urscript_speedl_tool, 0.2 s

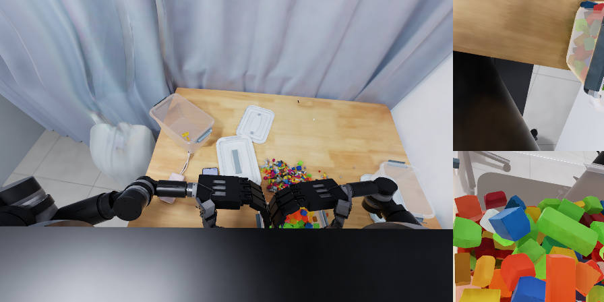R 285 740 112, -46 -4 -89, -69 64 33, 106, tips -36 85 167, 35 199 218, 31 226 194, 30 242 161. L 20 675 109, 49 5 -87, -67 -61 -41, 107, tips -30 -94 161, 30 -207 205, 24 -232 180, 23 -249 148. Base. Camera 914, 0 86 50, 100 0 0

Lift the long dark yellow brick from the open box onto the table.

speedl(in_tool([-0.007, 0.005, 0.002, 0.01, 0.01, 0.00]), a=5) # right
rq_move(24) # right
set_thumb([0.000, 0.000, 0.000]) # right
set_index([0.000, 0.000, 0.000]) # right
set_middle([0.000, 0.000, 0.000]) # right
set_ring([0.000, 0.000, 0.000]) # right
speedl(in_tool([0.000, 0.000, 0.000, 0.00, 0.00, 0.00]), a=5) # left
rq_move(33) # left
set_thumb([0.000, 0.000, 0.000]) # left
set_index([0.000, 0.000, 0.000]) # left
set_middle([0.000, 0.000, 0.000]) # left
set_ring([0.000, 0.000, 0.000]) # left
set_base([0.000, 0.000, 0.00])
